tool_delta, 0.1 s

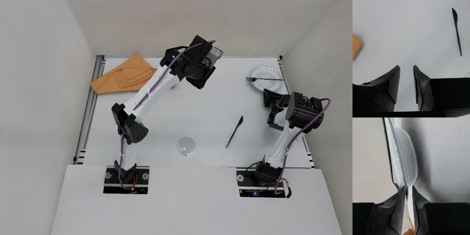R 477 899 627, 17 29 94, -5 96 -28, 10. L 87 660 507, 45 78 43, 70 0 -72, 26. Camera 929, -2 89 46, 100 2 0

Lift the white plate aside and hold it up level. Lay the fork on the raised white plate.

R500506500497500501525 L500500500500500500501
